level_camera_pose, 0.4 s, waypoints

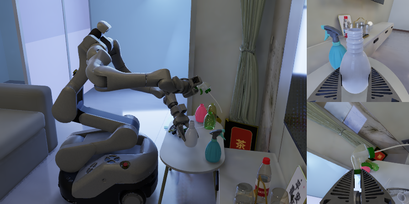R 240 490 1565, 45 31 84, 36 79 -49, 18. L 225 797 1553, 36 49 -80, -91 -1 -41, 79. Base. Camera 901, 0 34 94, 100 0 0
R560622641545531584536579451018 L556699638536549420409499459079 B500500500

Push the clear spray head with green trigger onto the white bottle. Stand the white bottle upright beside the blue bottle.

R560618640557517580523591464000 L558705624530548418406499465060 B500500499
